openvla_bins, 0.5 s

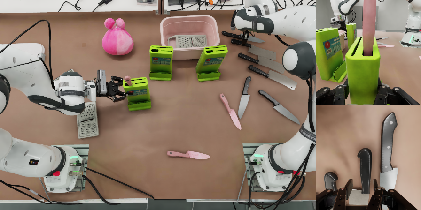R 541 -405 1173, 22 38 90, 31 -90 31, 44. L -145 -82 981, 93 -4 37, 16 93 -32, 49. Camera 1035, -1 -32 -95

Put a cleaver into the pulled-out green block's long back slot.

128 128 128 128 128 128 133 128 128 128 128 128 128 27
